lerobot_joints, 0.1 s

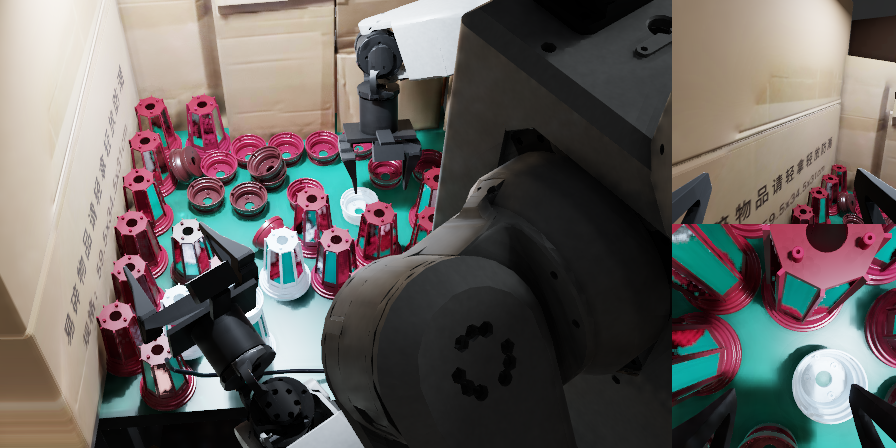R joints -58 -44 90 84 4 22 72, 489 -152 65, -36 21 -91, 51 86 0, 73. L joints -47 4 3 -138 7 -10 -1, 359 245 344, 98 1 20, 0 -100 3, 89. Camera -196 434 1109, 50 -37 -79, -59 -81 0
{"right_j1.pos": -57.7, "right_j2.pos": -44.0, "right_j3.pos": 90.0, "right_j4.pos": 83.8, "right_j5.pos": 4.2, "right_j6.pos": 22.4, "right_j7.pos": 72.3, "right_grip.pos": 81, "left_j1.pos": -46.6, "left_j2.pos": 4.1, "left_j3.pos": 3.5, "left_j4.pos": -138.3, "left_j5.pos": 6.8, "left_j6.pos": -9.6, "left_j7.pos": -0.5, "left_grip.pos": 99}

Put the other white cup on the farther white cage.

{"right_j1.pos": -57.9, "right_j2.pos": -43.6, "right_j3.pos": 90.0, "right_j4.pos": 83.4, "right_j5.pos": 4.2, "right_j6.pos": 22.4, "right_j7.pos": 72.7, "right_grip.pos": 83, "left_j1.pos": -46.6, "left_j2.pos": 4.1, "left_j3.pos": 3.5, "left_j4.pos": -138.3, "left_j5.pos": 6.8, "left_j6.pos": -9.6, "left_j7.pos": -0.5, "left_grip.pos": 99}
